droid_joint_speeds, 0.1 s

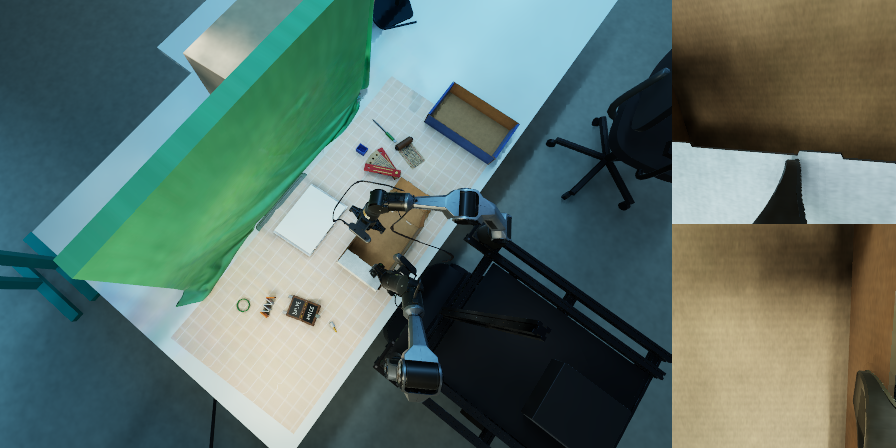R joints 32 129 -106 12 66 -65, 386 -11 54, -1 22 -98, 100 4 0, 2. L joints -59 92 -47 29 44 19, 224 97 57, 34 4 -94, -94 8 -34, 67. Camera 319 238 1218, 13 -16 -98, -78 -63 0

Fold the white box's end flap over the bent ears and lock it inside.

[-0.02, 0.02, -0.02, 0.05, 0.03, -0.03, 1.00, 0.03, -0.01, -0.01, -0.14, 0.18, 0.88, 0.22]
